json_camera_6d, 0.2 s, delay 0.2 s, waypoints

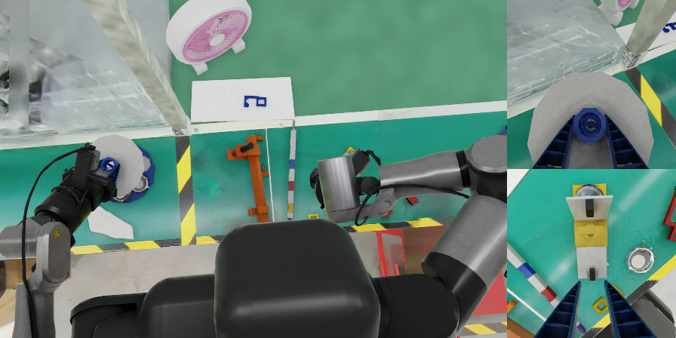R 192 56 1079, 11 3 99, 77 62 -11, 30. L -352 -7 1044, 23 -55 81, 95 31 -6, 36. Camera 1147, 0 -17 -99
{"right": {"position": [0.192, 0.056, 1.079], "rotation": [0.624, -0.780, -0.042, 0.773, 0.625, -0.107], "gripper": 0.030}, "left": {"position": [-0.352, -0.007, 1.044], "rotation": [0.217, -0.779, -0.589, 0.950, 0.307, -0.057], "gripper": 0.036}}

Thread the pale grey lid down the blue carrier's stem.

{"right": {"position": [0.192, 0.057, 1.079], "rotation": [0.625, -0.780, -0.039, 0.773, 0.625, -0.108], "gripper": 0.030}, "left": {"position": [-0.352, -0.004, 1.061], "rotation": [0.214, -0.780, -0.588, 0.950, 0.305, -0.059], "gripper": 0.000}}
